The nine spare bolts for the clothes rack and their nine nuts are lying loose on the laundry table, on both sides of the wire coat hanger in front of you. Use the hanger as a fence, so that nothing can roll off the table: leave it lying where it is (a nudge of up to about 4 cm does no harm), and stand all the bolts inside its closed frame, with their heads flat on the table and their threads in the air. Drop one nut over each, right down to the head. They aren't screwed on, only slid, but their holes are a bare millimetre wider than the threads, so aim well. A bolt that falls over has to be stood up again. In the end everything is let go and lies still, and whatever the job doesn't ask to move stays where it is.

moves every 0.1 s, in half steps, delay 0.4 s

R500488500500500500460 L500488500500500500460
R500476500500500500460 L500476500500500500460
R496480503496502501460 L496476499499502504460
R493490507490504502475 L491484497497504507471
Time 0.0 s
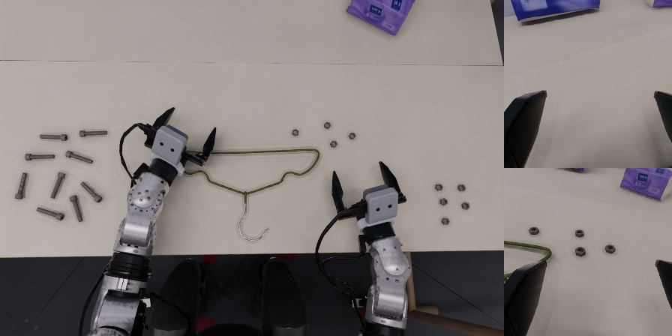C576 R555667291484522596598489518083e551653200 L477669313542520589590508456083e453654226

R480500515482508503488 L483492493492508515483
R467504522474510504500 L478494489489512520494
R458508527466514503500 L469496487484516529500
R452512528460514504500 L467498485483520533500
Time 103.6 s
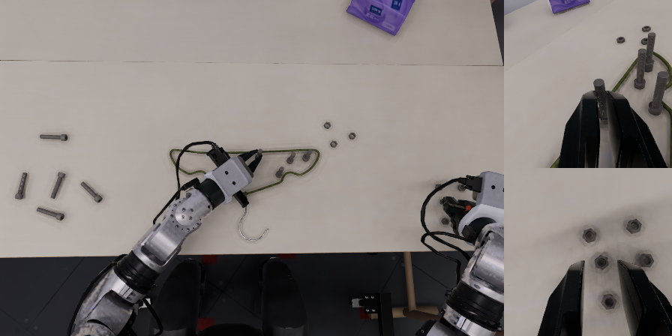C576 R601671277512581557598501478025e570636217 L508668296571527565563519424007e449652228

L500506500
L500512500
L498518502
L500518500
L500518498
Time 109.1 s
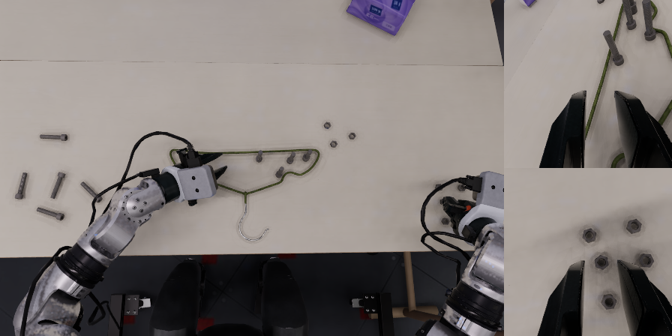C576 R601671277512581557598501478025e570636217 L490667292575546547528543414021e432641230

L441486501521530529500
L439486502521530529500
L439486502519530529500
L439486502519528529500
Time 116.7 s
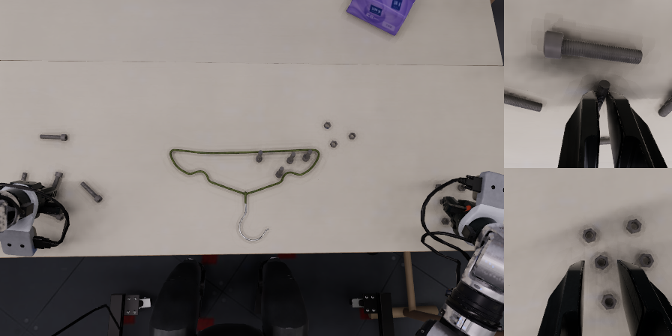C576 R601671277512581557598501478025e570636217 L412679279501594535400498509008e416611226

L502458500
L506480501
L506498499
hold
hold
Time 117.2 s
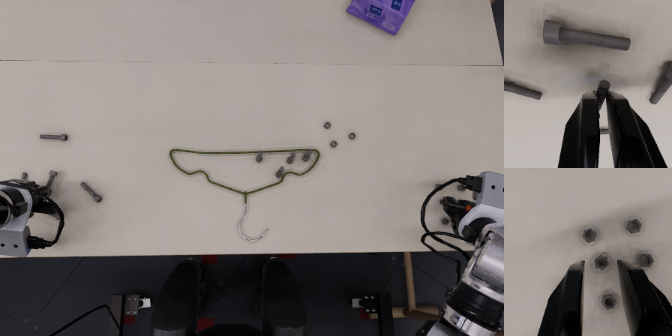C576 R601671277512581557598501478025e570636217 L411675279500593536400497509008e416608226

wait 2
L514490502495494495493
L527484502490488489493
L547482501481480483493
L560486496474474478493
L564488494470470475493
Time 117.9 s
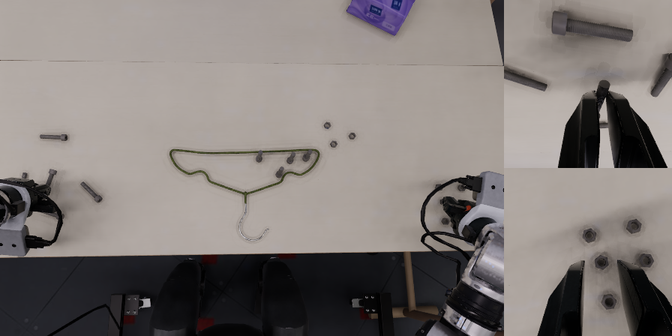C576 R601671277512581557598501478025e570636217 L412673279502594535400498508007e416607226

L563488490467470473493
L565492491469470473493
L567492491469470473493
L570494493469470471493
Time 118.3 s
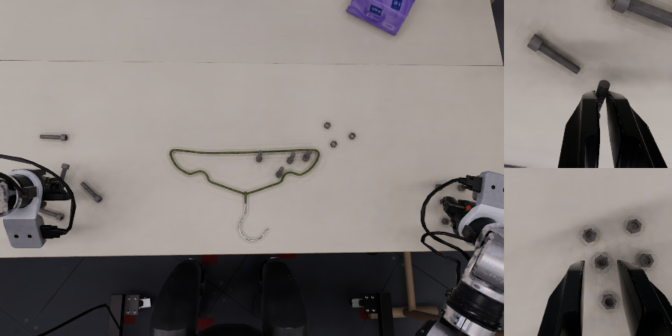C576 R601671277512581557598501478025e570636217 L421670281507596527400509497007e417609230

L572492496471470470493
L573494498471470470493
L573492500471468470493
L575492502471468470493
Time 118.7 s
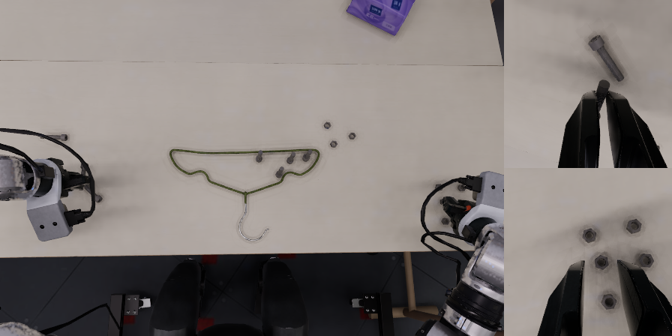C576 R601671277512581557598501478025e570636217 L431668281517598513405520476007e420613236

L575490502471468470493
L575490502471470470493
L578488504473470470493
L578488504473470472493
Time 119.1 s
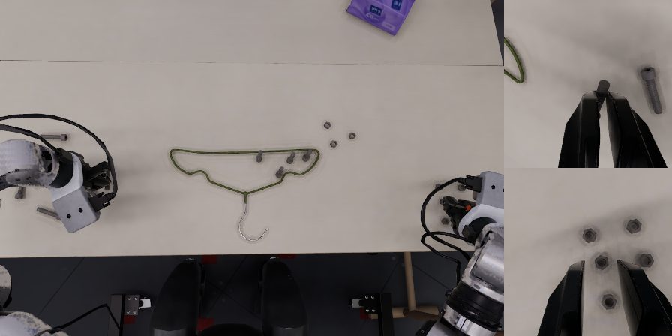C576 R601671277512581557598501478025e570636217 L442666281531595501415528456007e423614240

L578488506473470472493
L578490504471470470493
L578490504471470470493
L576490504471470472493
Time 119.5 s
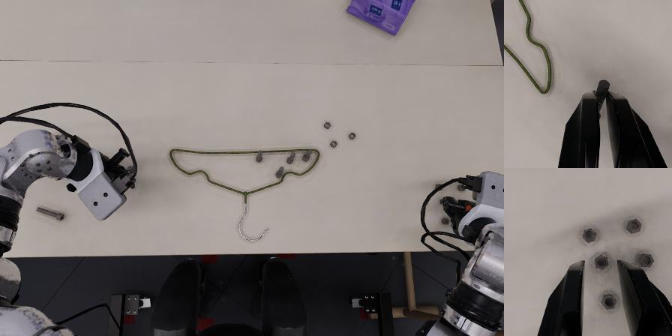C576 R601671277512581557598501478025e570636217 L454666282546589494430531435007e424616242

L576492504471470472493
L576490504473470470493
L576490504473470470493
L578488504473470470493
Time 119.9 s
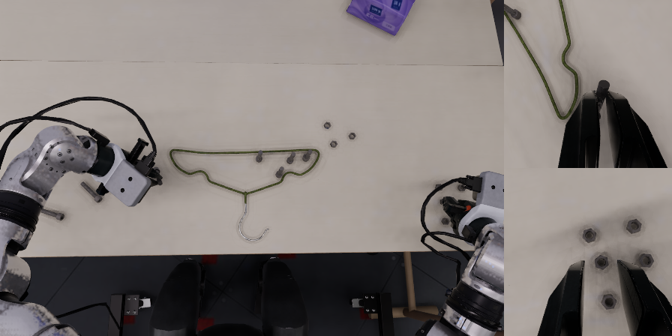C576 R601671277512581557598501478025e570636217 L465665283560579490449529419007e426619243

L578486506473470472493
L576486506473472472493
L576486506473472472493
L576492506473470470493
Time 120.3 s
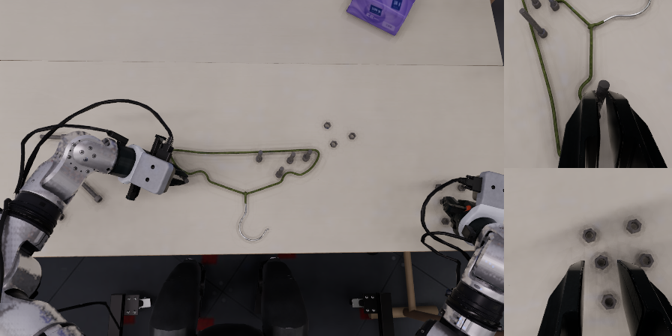C576 R601671277512581557598501478025e570636217 L477665283574567491469521407007e428622244

L576496504473470470493
L572498505475474472493
L563496504480478475493
L553496504483482481493
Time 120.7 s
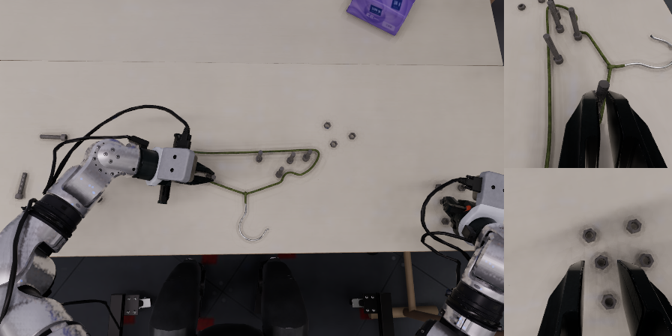C576 R601671277512581557598501478025e570636217 L489664284584554496490508401007e430626244

L533494503490488487493
L531492501492492489493
L530492499494494489493
L532492497492494487494
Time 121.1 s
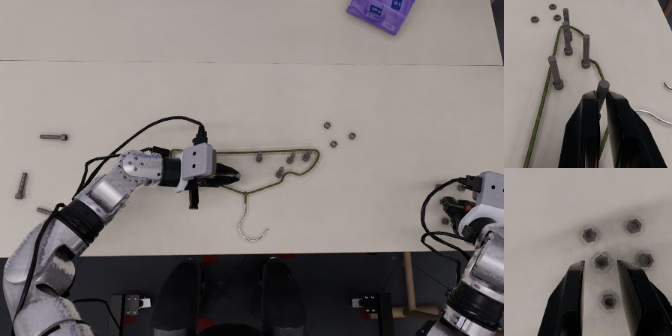C576 R601671277512581557598501478025e570636217 L499666285591542504507494400007e434632244

L528494498494494489493
L522492498496496490494
L522496498497498492493
L520498501497498492494
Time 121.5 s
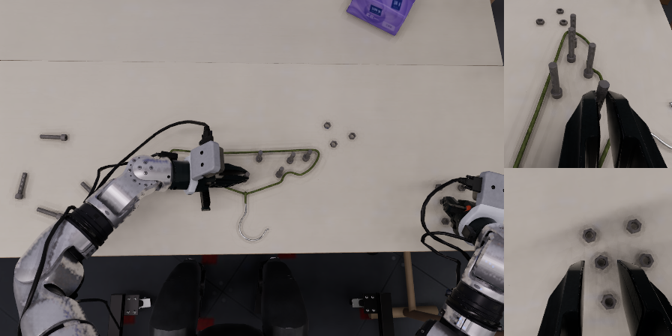C576 R601671277512581557598501478025e570636217 L503667286592538508513488402007e436634244

L522502498494496491494
L516498499497498492494
L514492498501500494494
L512488498
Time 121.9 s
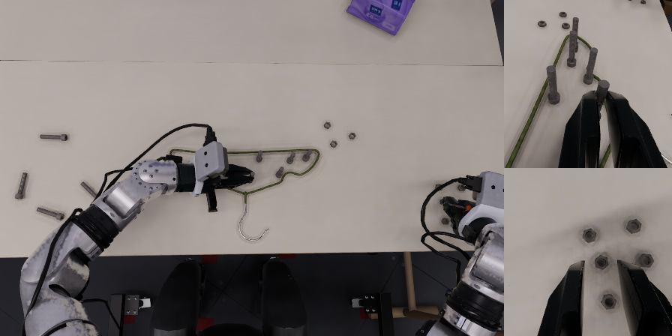C576 R601671277512581557598501478025e570636217 L505668286593535511517485403007e437636244

L514488498501504496494
L514488496501504496494
L514488496501504496494
L514488498501504496494
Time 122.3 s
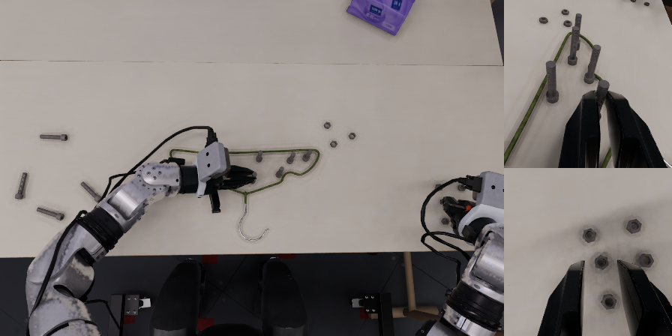C576 R601671277512581557598501478025e570636217 L506669286593534512519483403007e438637243

L514488498501504496494
L514488498501504496494
L514486498503504495494
L514486498503504495494
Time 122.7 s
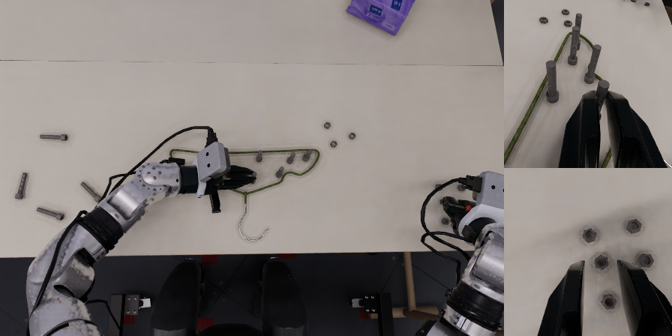C576 R601671277512581557598501478025e570636217 L506669286593534512519482403007e438637243

L510488496
L510490496
L510490496
L510490498
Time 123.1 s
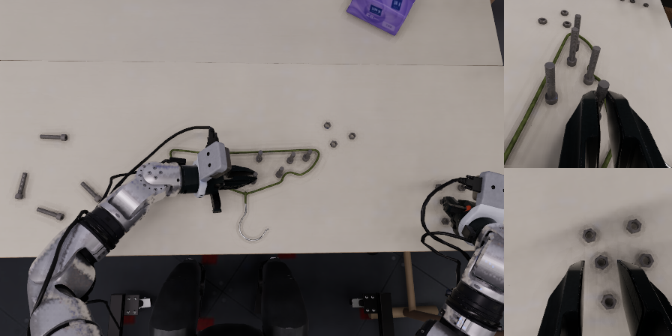C576 R601671277512581557598501478025e570636217 L506669286593534512519482403007e439637244

L510490498
L510490496
L508490497
L508490499
L508490499
L510490496
L508490499
L508490499
L508490499
L510490498
L508490499
L512494498
L516500497
L516500497
L512500498
L510498496
L510496496
L508494497
L508494497
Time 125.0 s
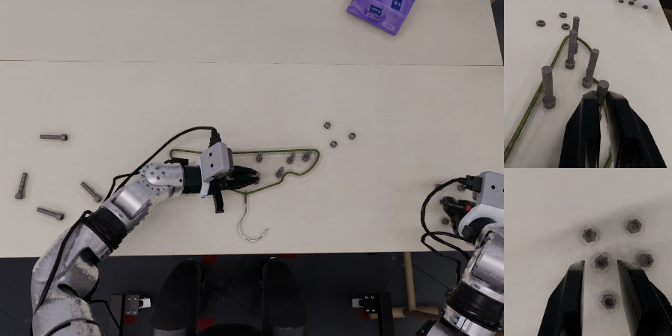C576 R601671277512581557598501478025e570636217 L507669286594533512518482403007e439638244

L510494496
L510494496
L508494497
L508494497
L510494496
L508494497
L508494497
L510494496
L508494497
L510494496
L508494497
L508494497
L508494497
L508494497
L508494497
L508496497
L508496497
L506496497
L504496497
L504496497
L500502500
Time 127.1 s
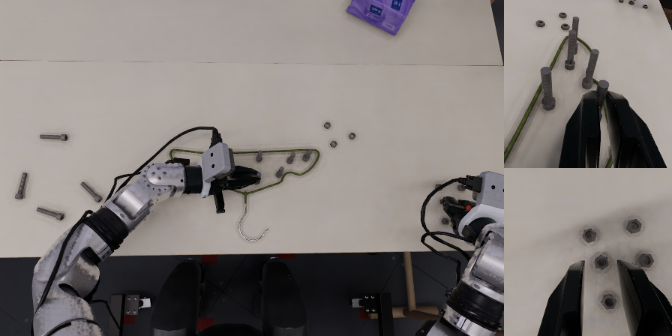C576 R601671277512581557598501478025e570636217 L508669286594533512518483403007e440638244

L498506500
L496510501
L496512501
L496514501
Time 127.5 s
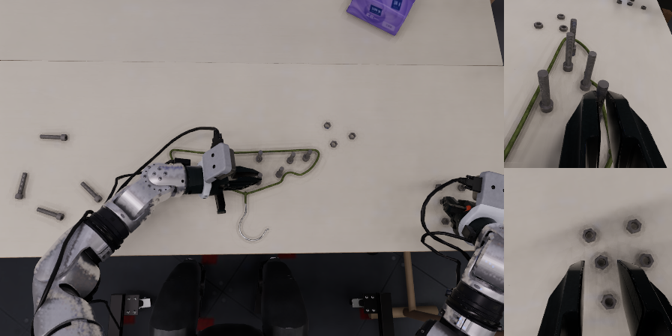C576 R601671277512581557598501478025e570636217 L508669286594532511517483403007e440638244

L496516499
L497514496
L497510496
L499506496
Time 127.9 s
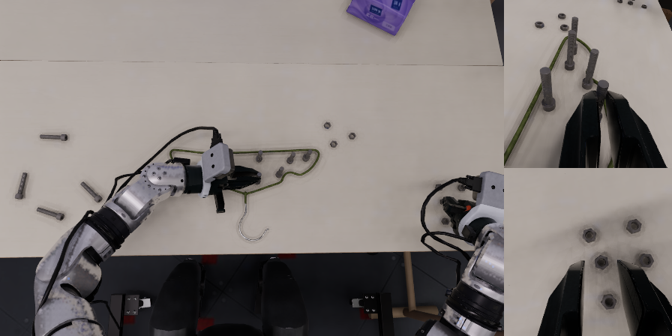C576 R601671277512581557598501478025e570636217 L508670286594532511517484403007e440638244

L499506496
L499506496
L499506496
L497506496
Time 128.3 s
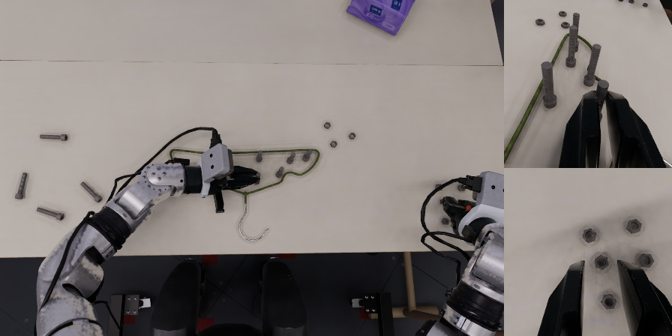C576 R601671277512581557598501478025e570636217 L508671286594532511517484403007e441639244

L499506496
L499506496
L500506498
L499506496
L497506496
L498506498
L498506498
L498506498
L498506498
L498506498
L498506498
L498506498
L498506498
L498504498
L498504498
L498504498
L498504498
L498504498
L498504498498498500529
L498504498498498500529
L500498500500500500521
L505488505
L505488505
L507486505506502497500
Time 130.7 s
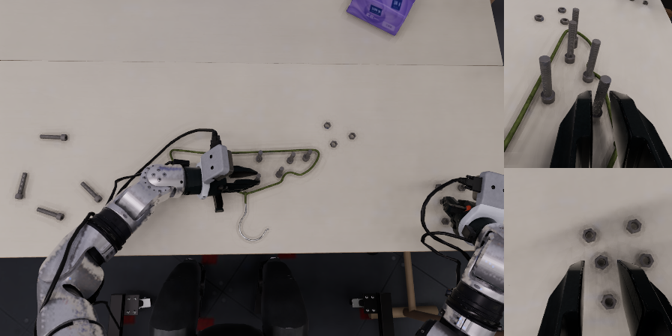C576 R601671277512581557598501478025e570636217 L507673285594533511518482403022e441639243

L507486505506502497500
L505460505506502497500
L507436507505502495500
L501440506504500497500
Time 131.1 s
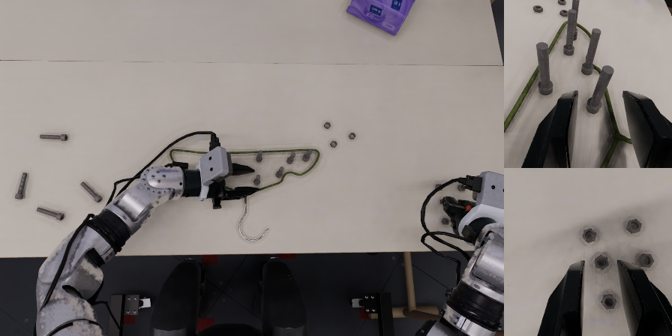C576 R601671277512581557598501478025e570636217 L507674285593534511518481404034e440639243

L497458507504498499500
L477476506501496508500
L462480504500496514500
L446484503497496521500
L438486502496494525500
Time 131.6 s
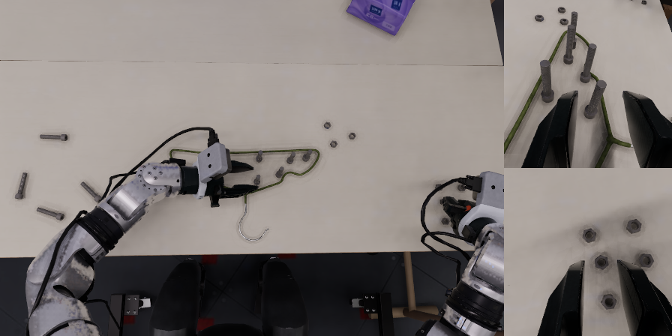C576 R601671277512581557598501478025e570636217 L506669285593536511518481404034e437636243

L434486503496494527500
L434484505496494527500
L434484505496494527500
L434486505496492527500
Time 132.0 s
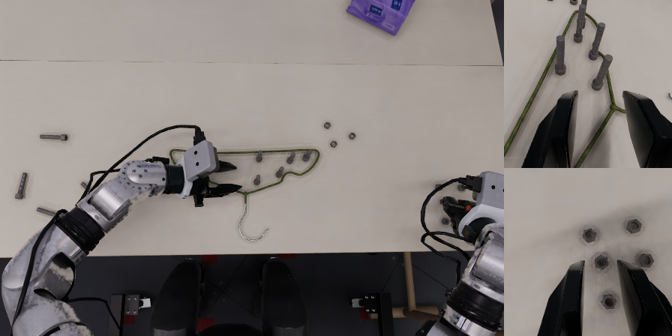C576 R601671277512581557598501478025e570636217 L497669285587548512524481405034e432632242

L432486505496492527500
L432486507496494527500
L430488507497494529500
L428492506497494531500
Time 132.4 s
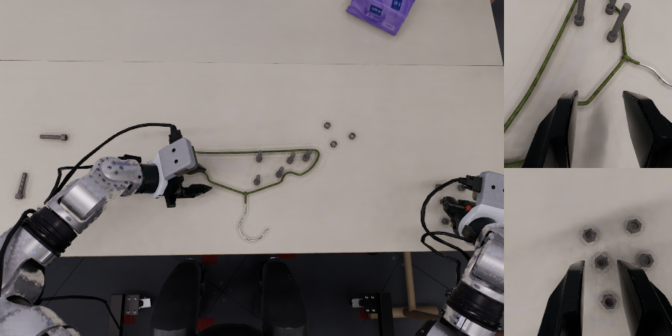C576 R601671277512581557598501478025e570636217 L483669284575565513532482407034e426624241

L426494504497494531500
L424494506497494531500
L424494506497494531500
L420494509495492533500
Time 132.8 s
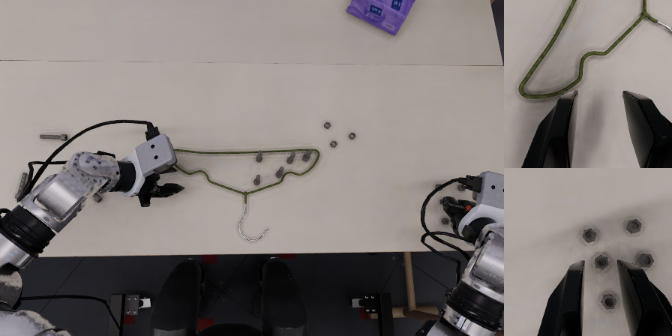C576 R601671277512581557598501478025e570636217 L470669284561578512540483410034e423618240

L418496509495492533500
L416496507495492533500
L414498508498492535500
L414496508498492535500
